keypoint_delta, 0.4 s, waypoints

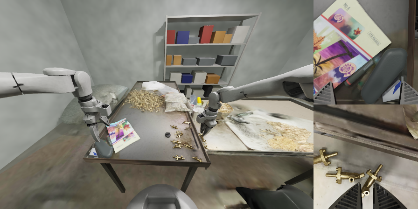R 372 604 493, 0 100 0, -23 0 97, 20. L -342 451 383, 0 100 0, -5 0 -100, 110. Base. Camera 573, -1 54 84, 100 1 0

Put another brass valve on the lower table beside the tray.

R497484502500499496498499505 L500500500500500504500500495 B500500500
